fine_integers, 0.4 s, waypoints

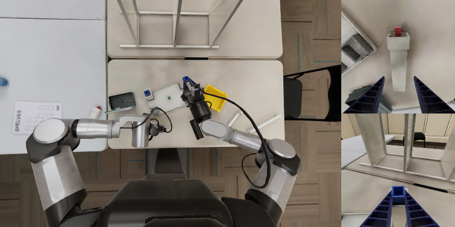R 497 -113 175, 91 33 -25, 34 -94 0, 24. L 255 130 68, 2 8 -100, -97 24 0, 59. Camera 299 0 849, 2 -4 -100, 0 -100 4
49719,-11253,17452,-22968,-4000,-17798,2368,25540,12973,6757,-18995,24227,723,5898

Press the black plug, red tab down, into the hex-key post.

49737,-11293,17024,-22996,-3997,-17745,34,25528,12954,6751,-18997,24224,725,6020
